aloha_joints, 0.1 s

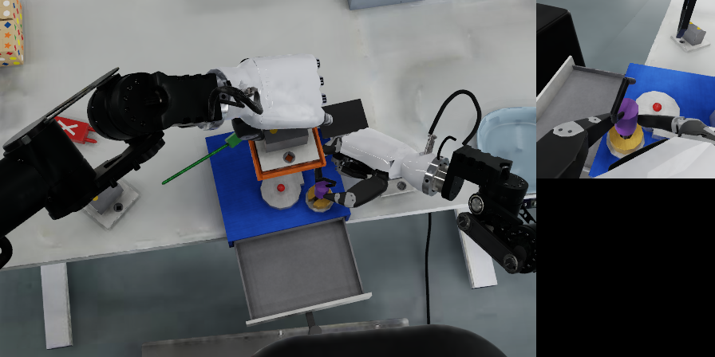R joints 41 -20 24 56 -84 8 25, 395 -56 111, -38 80 -46, 91 42 -1, 19, tips -15 124 191, -16 171 200, -26 128 150, -48 134 144, -69 139 137. L joints -91 24 -10 -78 117 -21 -31, 417 -1 304, -19 -5 -98, 18 -98 2, 51, tips 57 120 194, 59 192 202, 60 136 146, 80 139 136, 101 145 128. Camera 95 35 1181, 29 -1 -96, -5 -100 0
[-1.581, 0.426, -0.174, -1.361, 2.039, -0.367, -0.542, 0.53, 0.057, 0.120, 0.194, 0.059, 0.192, 0.202, 0.060, 0.136, 0.146, 0.080, 0.139, 0.136, 0.101, 0.145, 0.128, 0.716, -0.356, 0.427, 0.975, -1.466, 0.141, 0.442, 0.19, -0.015, 0.124, 0.191, -0.016, 0.171, 0.200, -0.026, 0.128, 0.150, -0.048, 0.134, 0.144, -0.069, 0.139, 0.137]

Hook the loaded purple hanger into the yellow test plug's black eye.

[-1.577, 0.421, -0.163, -1.359, 2.041, -0.376, -0.548, 0.35, 0.057, 0.120, 0.194, 0.059, 0.192, 0.202, 0.060, 0.136, 0.146, 0.080, 0.139, 0.136, 0.101, 0.145, 0.128, 0.672, -0.400, 0.450, 1.080, -1.439, 0.101, 0.357, 0.00, -0.015, 0.124, 0.191, -0.016, 0.171, 0.200, -0.026, 0.128, 0.150, -0.048, 0.134, 0.144, -0.069, 0.139, 0.137]
